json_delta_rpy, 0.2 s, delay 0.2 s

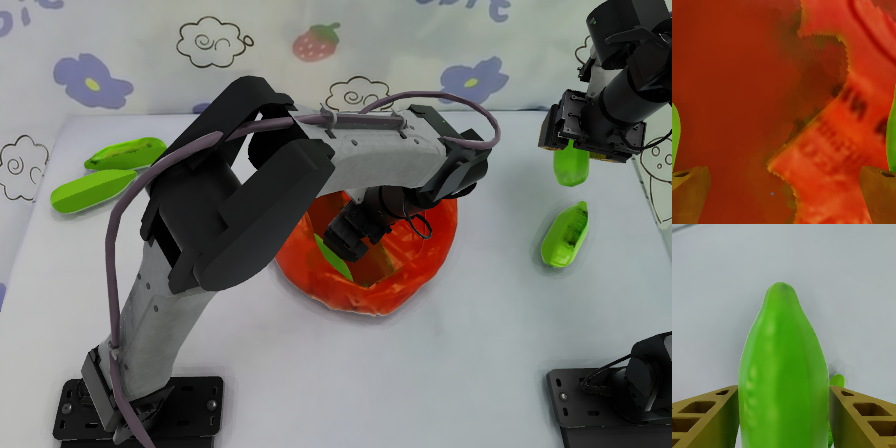R 324 -274 115, 26 -8 -96, -28 -96 0, 48. L 261 32 27, 27 34 -90, 80 -60 1, 88. Camera -68 85 644, 46 -3 -89, -2 -100 3

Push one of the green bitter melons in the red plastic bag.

{"right": {"grip": 0.39}, "left": {"position": {"x": 2.7, "y": -4.1, "z": 25.5}, "rotation": {"roll": -1.7, "pitch": -1.2, "yaw": -0.3}, "grip": 0.99}}
